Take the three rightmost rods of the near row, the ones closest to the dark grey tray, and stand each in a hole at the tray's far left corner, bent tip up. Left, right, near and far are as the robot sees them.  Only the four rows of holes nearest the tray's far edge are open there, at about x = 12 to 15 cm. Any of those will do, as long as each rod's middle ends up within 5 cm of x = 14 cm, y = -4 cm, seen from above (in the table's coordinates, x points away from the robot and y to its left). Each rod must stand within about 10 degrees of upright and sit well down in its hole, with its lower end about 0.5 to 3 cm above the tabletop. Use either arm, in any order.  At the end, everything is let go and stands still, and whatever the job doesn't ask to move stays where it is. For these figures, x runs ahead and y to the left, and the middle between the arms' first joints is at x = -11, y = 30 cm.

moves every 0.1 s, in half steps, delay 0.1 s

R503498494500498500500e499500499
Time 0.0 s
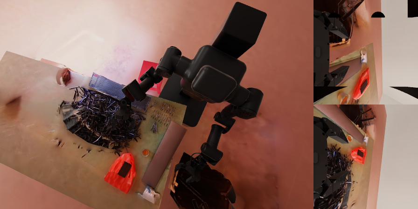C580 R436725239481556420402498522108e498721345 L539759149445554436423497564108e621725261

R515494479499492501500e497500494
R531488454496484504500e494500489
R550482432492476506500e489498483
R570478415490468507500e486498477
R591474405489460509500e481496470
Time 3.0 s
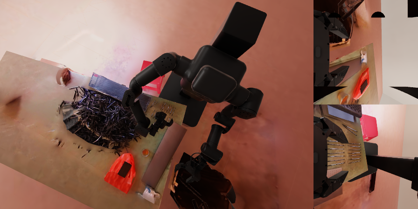C580 R523775275540577550584491446108e463692306 L539759149445554436423497564108e621725261

R430512543507486510500e489484497
R449506529504490507500e493488499
R469504517504494504500e496494499
R486502506e499498499
hold
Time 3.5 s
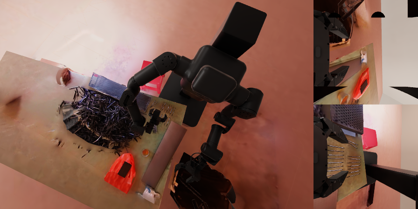C580 R508778285528576558590500456108e461688306 L539759149445554436423497564108e621725261

hold
hold
hold
R504512510500500500460
R509524520499498501460
R510530524500498500460
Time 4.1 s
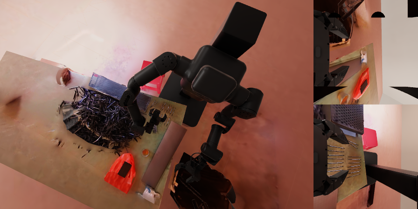C580 R508780286527577558590500457097e461689305 L539759149445554436423497564108e621725261

R510524521501500499460
R509520517500500500460e500498497
R506512511500500500460e497494494
R500508508500498500463
R503510506500500500477
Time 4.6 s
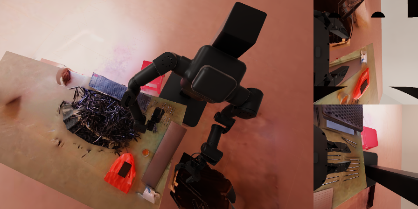C580 R510784290527577558590500457030e462690306 L539759149445554436423497564108e621725261

R503512508500500500488
R506514511
R504514513
R504510510
R504504504
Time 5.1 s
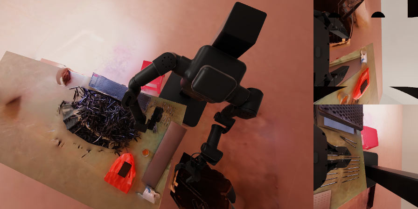C580 R510787292527577558590500457013e462691306 L539759149445554436423497564108e621725261

hold
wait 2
R506518508
R509530514
R510530518500502500500
R506520511
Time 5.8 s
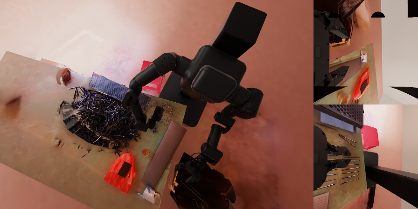C580 R512791294527577558590500457013e464693306 L539759149445554436423497564108e621725261

R503516506
R499512501
R501508501
R500506500
R500506500
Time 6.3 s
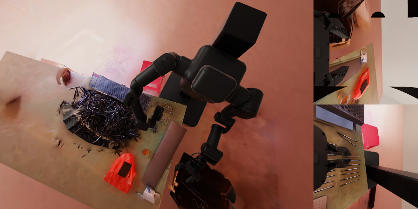C580 R512794295528577557590500457013e465694307 L539759149445554436423497564108e621725261

R500506500500500500495
R500506500501500501495
R500508500501502501495
R501508501500502500495
R501506501500502500495
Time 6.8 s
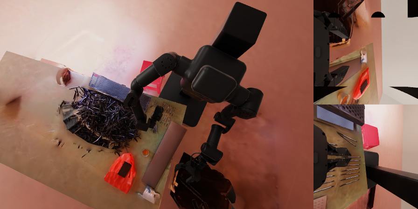C580 R512794295528577558590499457006e465695306 L539759149445554436423497564108e621725261

R500502503
R499490504
R500480503
R499484501
R499494499500500500506
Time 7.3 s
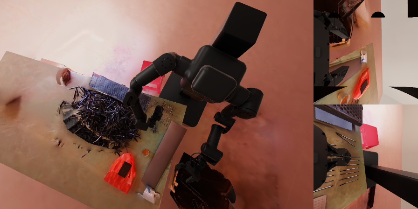C580 R512792295529577558590499456003e464694308 L539759149445554436423497564108e621725261

hold
hold
R497494497494498503509
R497488497490498504500
R500484497487498504500
R500482497487500504500
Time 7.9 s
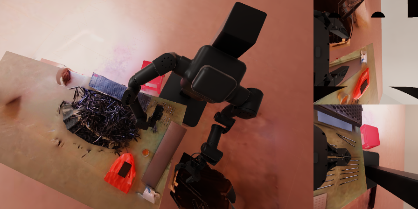C580 R512791295526579555590500457003e461692310 L539759149445554436423497564108e621725261

R500480497487500504500
R497480497484498504500
R499478496484498504500
R497474497484498504500
R496472496483498506500
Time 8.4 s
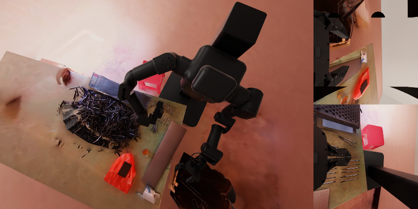C580 R511786295522587545591499458003e455687318 L539759149445554436423497564108e621725261

R494472497483498506500
R493468496482498504500
R490466496480498506500
R486464497479498507500
R484462499479498507500
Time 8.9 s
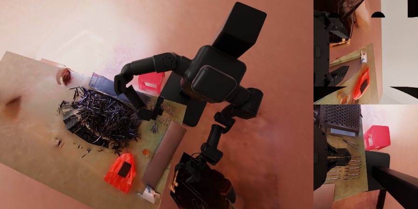C580 R509779294516594531592498460003e449680328 L539759149445554436423497564108e621725261

R482460499479500507500
R479460499479498507500
R473458499477498509500
R470456499475498509500
R465456502475498509500
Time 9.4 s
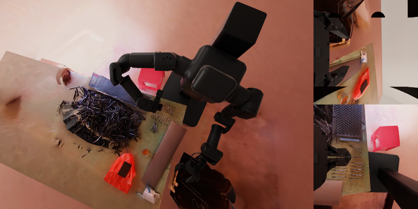C580 R504771294509599514592497462003e446672340 L539759149445554436423497564108e621725261

R462458505477498509500
R458460503476498510500
R455460503475498509500
R451462507475498509500
R448464507476498510500
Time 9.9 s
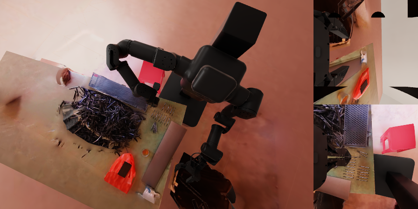C580 R493760294501599490594496465003e447657359 L539759149445554436423497564108e621725261

R451468510476498510500
R448470510476498510500
R449476515479500510500
R451480513479500510500
R455484515477500509500
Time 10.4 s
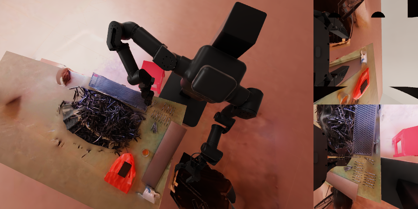C580 R480753295493594468595496468003e455642377 L539759149445554436423497564108e621725261

R456486516480500509500
R462492519482500507500
R463494514482500507500
R469500517483500506500
R470502516483500506500
